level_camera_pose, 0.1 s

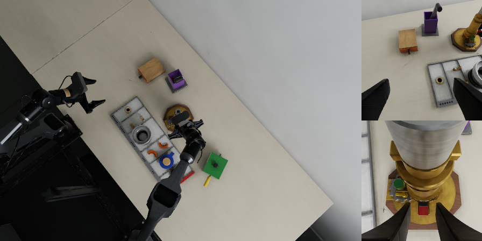R 9 1323 254, -23 84 49, 91 0 42, 33. L -338 1158 355, 67 66 34, 44 1 -90, 87. Camera 1387, 0 98 20, 100 0 0
R502831313477584549591500542033 L415790339567566534544501410087

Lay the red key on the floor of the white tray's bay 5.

R502831314477584549591500542032 L415790339567566534544500410088
